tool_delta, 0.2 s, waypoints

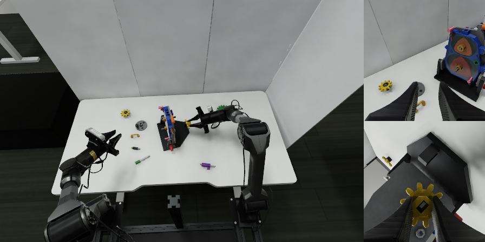R 28 880 578, -85 52 10, 33 67 -66, 22. L -302 733 424, 46 33 82, 84 12 -52, 24. Camera 970, -2 83 56, 100 2 0

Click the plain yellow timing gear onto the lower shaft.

R482491542517485506478 L500500500500500500501
